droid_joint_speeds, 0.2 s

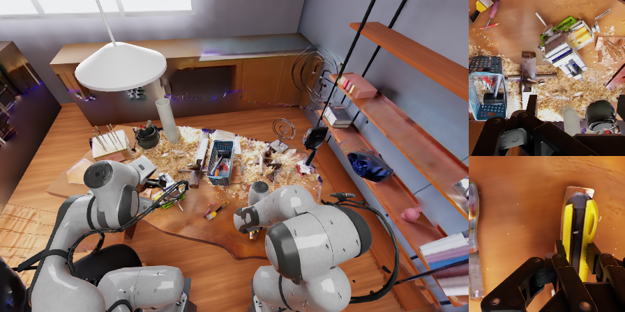R joints -8 -6 23 -166 0 158 11, 326 -167 69, -3 -4 -100, -4 100 -4, 30. L joints 4 -63 6 -162 3 126 5, 343 290 397, 47 0 -88, -1 100 0, 89. Camera -96 -28 1114, 64 -2 -76, 1 -100 3

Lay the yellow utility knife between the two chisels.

[-0.16, -0.01, -0.39, -0.07, 0.01, 0.06, -0.60, 1.00, 0.00, 0.00, 0.00, 0.00, 0.00, 0.00, 0.00, 0.00]
